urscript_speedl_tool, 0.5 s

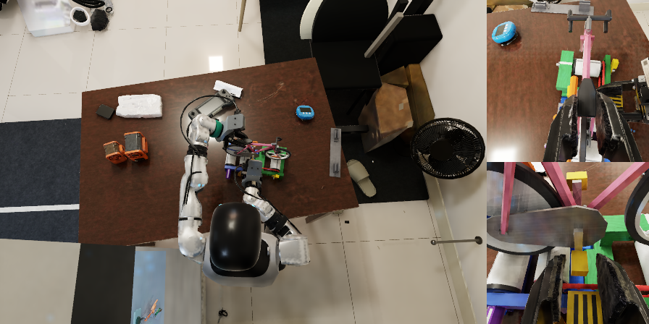R 25 999 323, 6 36 93, 98 16 -12, 28. L -4 880 366, 81 58 -10, -12 0 -99, 18. Camera 1078, -1 95 31, 100 1 0

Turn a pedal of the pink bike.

speedl(in_tool([0.000, -0.001, -0.001, 0.00, 0.00, 0.00]), a=5) # right
rq_move(255) # right
speedl(in_tool([0.000, 0.000, 0.000, 0.00, 0.00, 0.00]), a=5) # left
rq_move(255) # left
